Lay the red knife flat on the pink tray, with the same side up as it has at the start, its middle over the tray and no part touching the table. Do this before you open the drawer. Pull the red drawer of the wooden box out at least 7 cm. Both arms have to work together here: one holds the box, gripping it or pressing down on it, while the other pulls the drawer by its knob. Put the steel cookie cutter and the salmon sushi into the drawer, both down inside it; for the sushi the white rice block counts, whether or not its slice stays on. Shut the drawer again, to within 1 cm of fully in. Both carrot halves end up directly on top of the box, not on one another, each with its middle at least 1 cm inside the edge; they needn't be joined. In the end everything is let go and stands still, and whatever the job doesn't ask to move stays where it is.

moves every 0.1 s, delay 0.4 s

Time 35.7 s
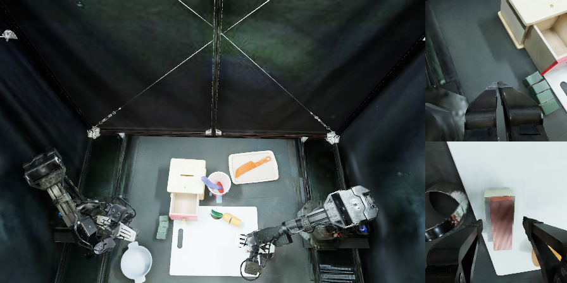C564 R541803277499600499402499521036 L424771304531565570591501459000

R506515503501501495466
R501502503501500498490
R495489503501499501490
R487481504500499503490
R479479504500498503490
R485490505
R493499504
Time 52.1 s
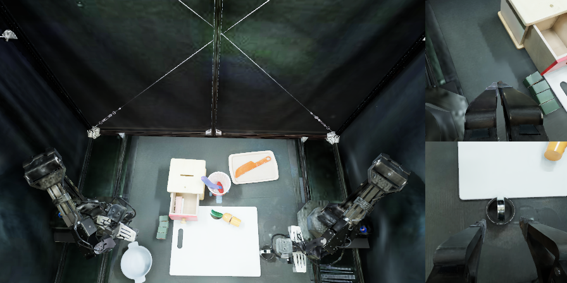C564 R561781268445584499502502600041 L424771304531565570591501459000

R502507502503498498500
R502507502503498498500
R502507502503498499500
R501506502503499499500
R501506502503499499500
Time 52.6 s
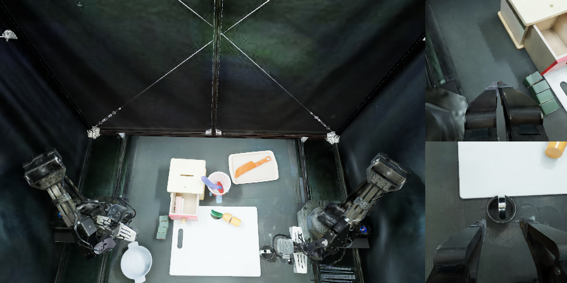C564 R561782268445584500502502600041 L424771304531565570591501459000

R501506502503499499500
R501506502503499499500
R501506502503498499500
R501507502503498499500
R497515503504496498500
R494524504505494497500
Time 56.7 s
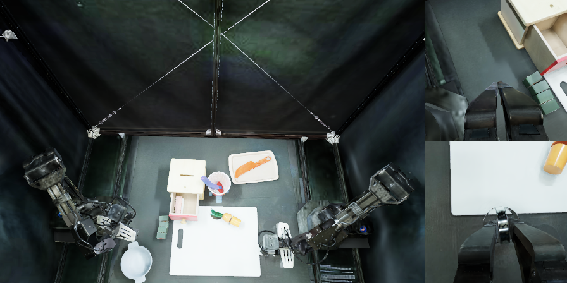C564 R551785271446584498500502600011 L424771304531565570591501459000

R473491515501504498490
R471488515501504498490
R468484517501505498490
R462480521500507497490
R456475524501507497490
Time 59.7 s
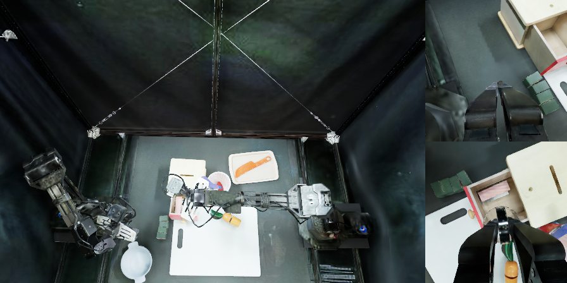C564 R475763313461590519541498591011 L424771304531565570591501459000

R497498505
R498497504
R498498504
R498498504
R498498504
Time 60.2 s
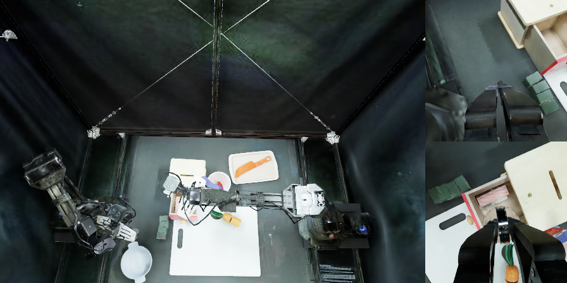C564 R473764314462590520542498591011 L424771304531565570591501459000

R499498504
R499497504
R499498504
R499497504
R499498504
R499498504
R499498503
R499498503
R499499502
hold
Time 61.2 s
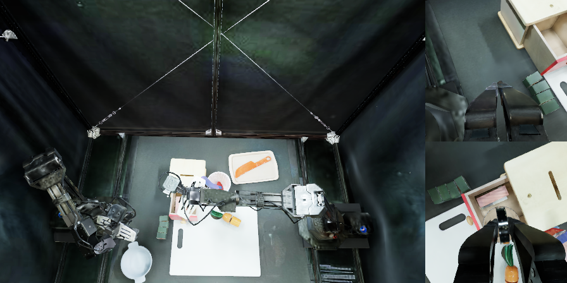C564 R473764314462590520543497590011 L424771304531565570591501459000

R499498500
hold
hold
hold
hold
R499508500500500499490
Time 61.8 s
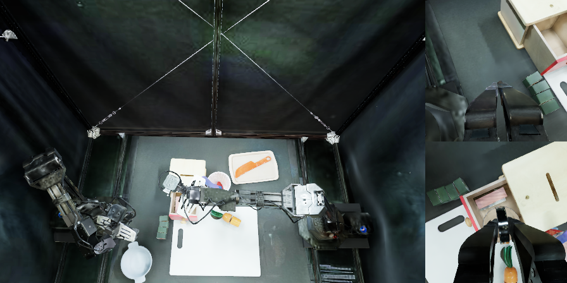C564 R472764315461590521543498590011 L424771304531565570591501459000

R498515501501500497490
R496525501501500495490
R496531501501500494490
R498533499500500491490
R500532499499499488490
R502528498499499491490
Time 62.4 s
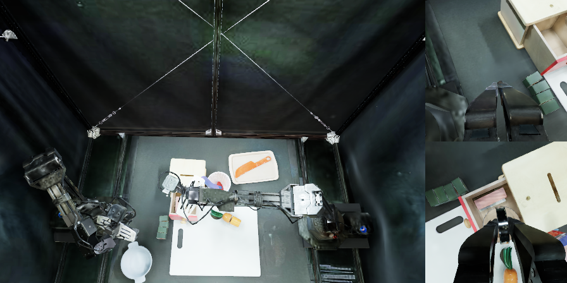C564 R472768316464591522543496590011 L424771304531565570591501459000

R502525498499500495490
R502520498500500500490
R504521498500500502490
R504515498
R504506498500500506490
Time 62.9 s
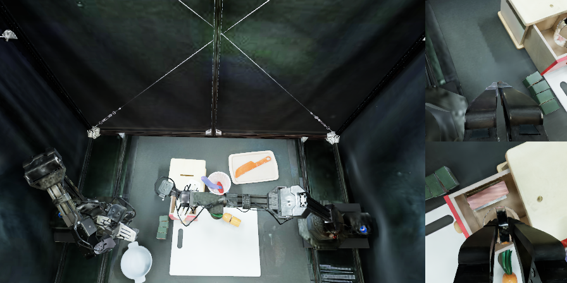C564 R471781316475594521542491590011 L424771304531565570591501459000

R505500498500500510490
R505497498500500510490
R505496498500500509490
R505497499501500509490
R506499499501500509490
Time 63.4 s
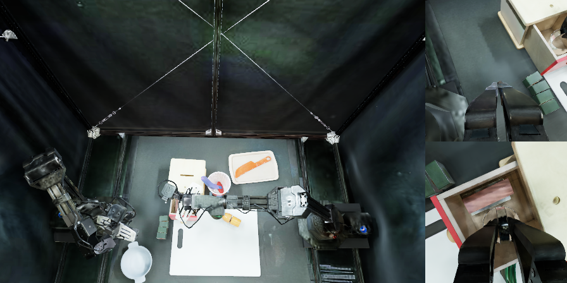C564 R472790316471593522542492590011 L424771304531565570591501459000

R505498498500500509490
R505499498500500508490
R504498498500500505490
R504498498
R504498498
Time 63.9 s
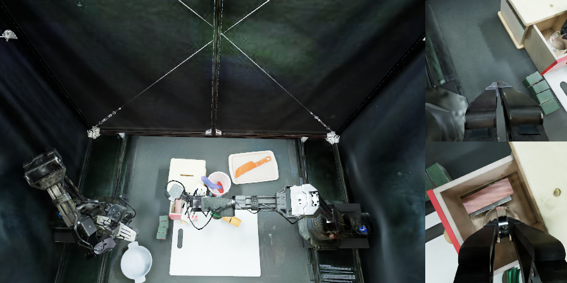C564 R474791316459588523543497590011 L424771304531565570591501459000

R503498498
R503497498
R503497498
R503497498
R503497498
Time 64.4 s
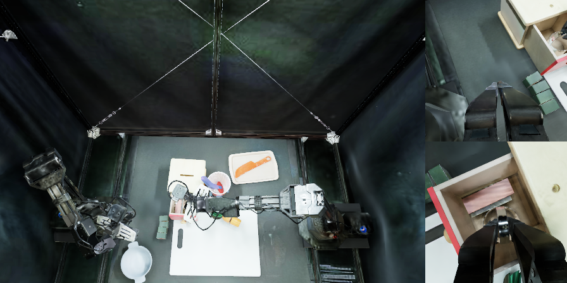C564 R474791316455587523543499590011 L424771304531565570591501459000

R502497498
R502498499
R501498499
R500498500
R499498500
R499498500
R499498500
R499498500
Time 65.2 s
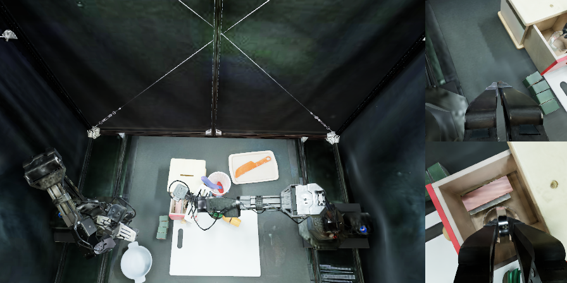C564 R475791316456587523544499590011 L424771304531565570591501459000

R499498500
R499498500
R499498500
R499498500500499500514
R499498500500500500512
R499499499500500500509
hold
R499498500
hold
R498488499
R497478499
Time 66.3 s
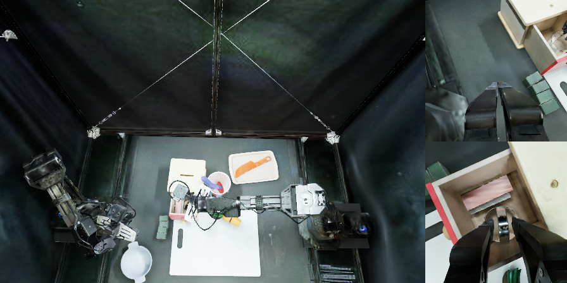C564 R475791316456587523543499590021 L424771304531565570591501459000

R505469495499500500506
R514466492497500499506
R515472491497500499500
R523482488497500497519
R533491486497501495519
R537491483496500495511
R540499483496500496514 L505502498
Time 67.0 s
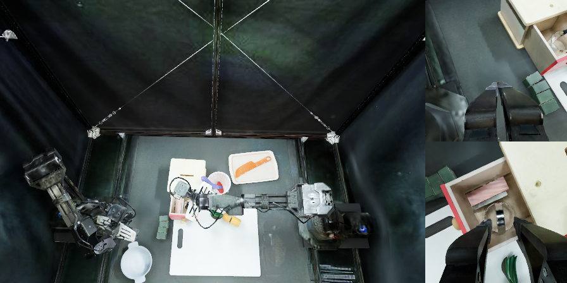C564 R478779315456587521545501590026 L424771304531565570591501459000

R541508483497500496513 L511503495
R541513483497500496508 L515504494
R527512488498500497500 L511502496
R526516489498500497500 L515504495
R530521488499500496500 L522506493
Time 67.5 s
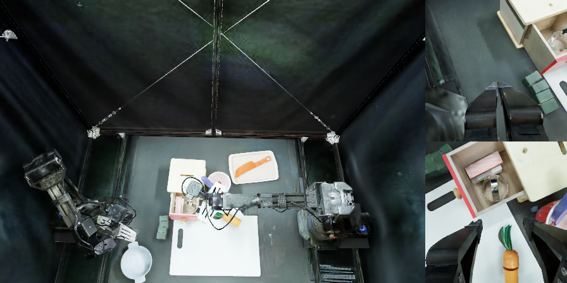C564 R493774310460590518546503589056 L426772303531565569591501459000

R536524486499500496500 L528508491
R525519488499500496500 L520505494
R524522490499500496500 L523507493
R528528490499500496500 L530510491
R530530489500500496500 L534512491
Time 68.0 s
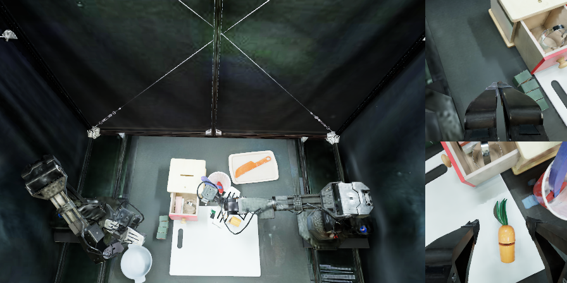C564 R507778306463591516547504588057 L433775300531565570591501459000

R526528490500500496500 L535514492
R522528491500500495500 L537516491
R518526493500500495500 L535516492
R512520494500499496500 L532516495
R507513496500499497500 L527515497
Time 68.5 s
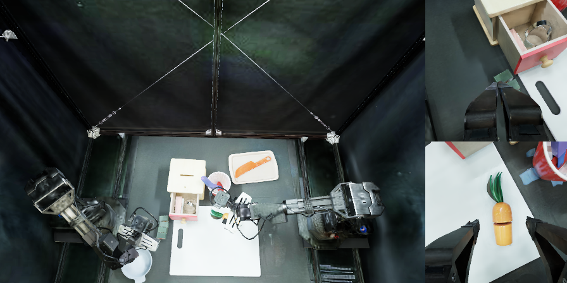C564 R518786303465592516549504587057 L445780296530565570591502459000

R504509497501499497500 L524513498
R504509498501500497500 L520510499498498498500
R504509497500499497500 L514506500
R504510497500499497500 L511505502
R504510497500499497500 L508505503
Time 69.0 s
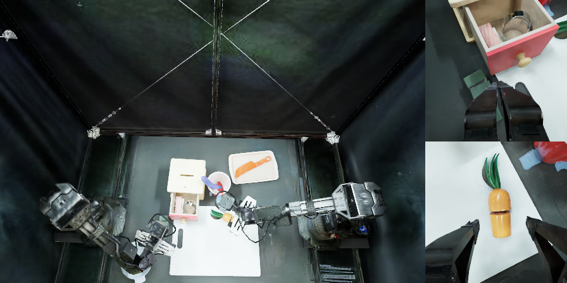C564 R521790302466593516549503587057 L457788293530565570591503458000

R503509497500499497500 L507504504
R503509498500499497500 L507503504
R503509497500499497500 L507504503
R503509498500499497500 L507504503
R503509498500499497500 L506503503
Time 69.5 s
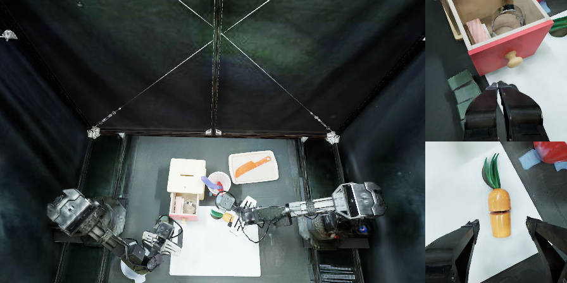C564 R521790301466593516549503587057 L461792293530565570591503459000

R503509498500500497500 L505499502
R503509498500500497500 L504498502
R503509498501499497500 L503497502
R503509498501499497500 L503497502
R503509498500500497500 L502496502
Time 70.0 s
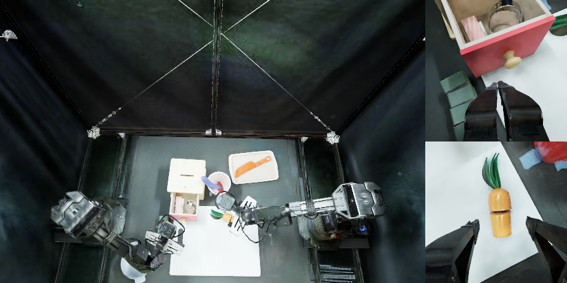C564 R521790301467593516549503587057 L463795294530565570591503459000

R504510497500500497500 L502496502
R504510497500500497500 L503496501
R504510497500499497500 L502496501
R504510497500499497500 L502496501
R503509497500499497500 L502496502
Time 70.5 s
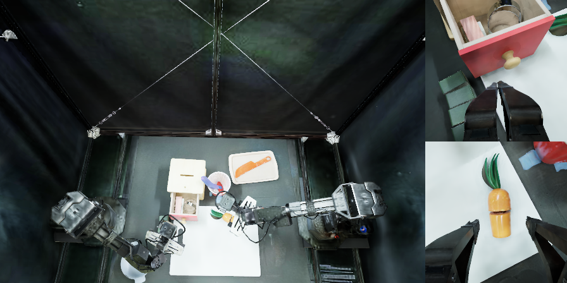C564 R521790302466593516549503587057 L463795294530565570591503459000

R503509497500499497500 L502496501
R503509497500499497500 L502496501
R503509498500499497500 L502496502
R501519499501497495500 L502495509
R500530499501496493500 L501494516498500498500
R498539500501495493500 L501494525497499498500
R497542501501495495500 L500494529
R496539502501497496500 L500495534
R499536504501499496500 L500496536
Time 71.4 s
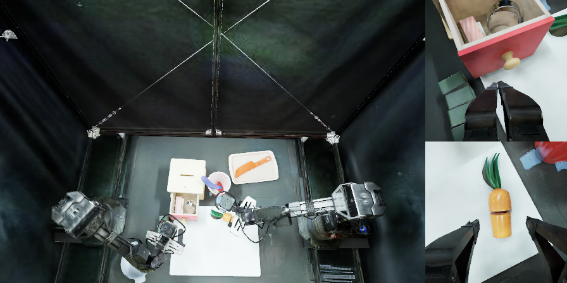C564 R521792301468593516548502588057 L463795295530565569591502459000

R501532505501500495500 L501496538
R502528504501500496500 L501496539
R503521503500501496460 L501496539
R504516502500501496460 L501496539
R505514501500501496460 L500496533
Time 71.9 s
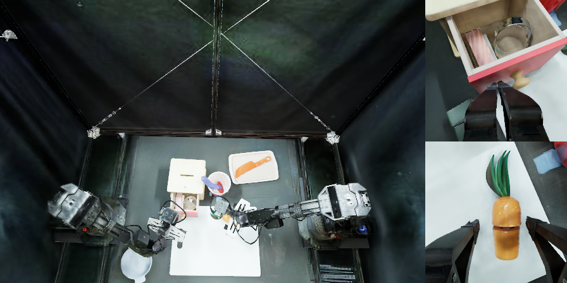C564 R518803301468593515544501590057 L464795309530567568591500459000

R505514501500500496462 L499495527
R505514501500500496462 L499496520
R505514501500500496463 L499496517
R505514501500501496490 L499496516
R505514501500501496490 L499496515
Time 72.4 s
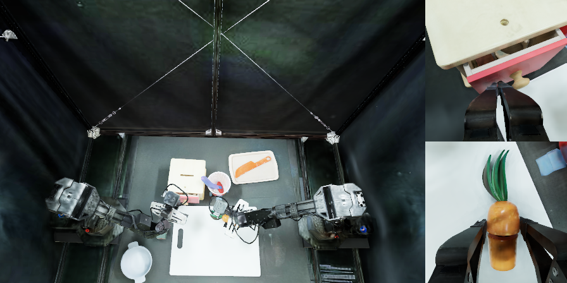C564 R517805302468593515544500590038 L465795322530567568591500459000

R501499502500501499490 L499496511
R498486502501502502490 L498496507
R491475502501502504490 L496494497
R484472500501501504490 L495492489
R488484499 L489488480
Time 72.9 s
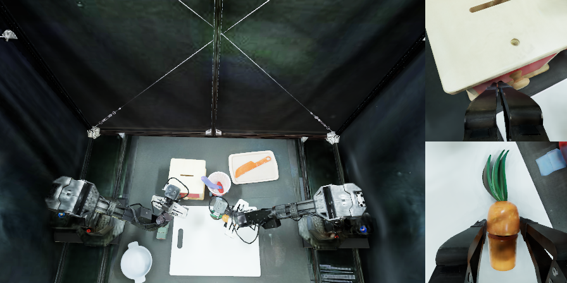C564 R517805302468593515544500590038 L465795328530567568591500459000

R494495499 L486485473
R498502498 L480482476
R498503498 L479482482
R499504498 L480483488
R498504498 L483486492
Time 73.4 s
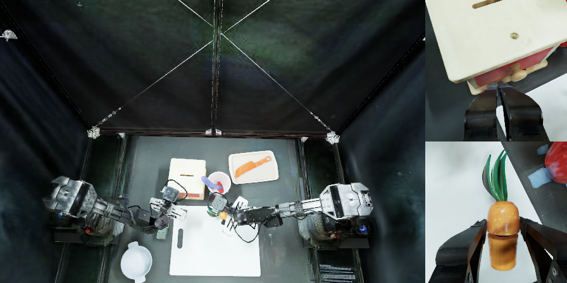C564 R513795303463591517546502589038 L463792322530567568591500460000

R498504498 L486489493
R499504498 L488491494
R500505498 L490493495
R501505498 L491493496
R501505498 L492494497
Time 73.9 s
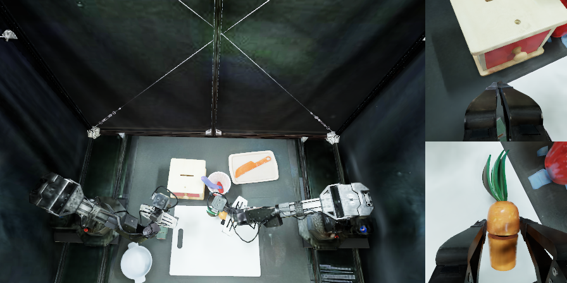C564 R513795303463591517546502589038 L456786316530566568592500460000

R501505498 L492494497
R501505498 L492494497
R500505498 L494496498
R500505498 L496497500
R500505499 L497499501
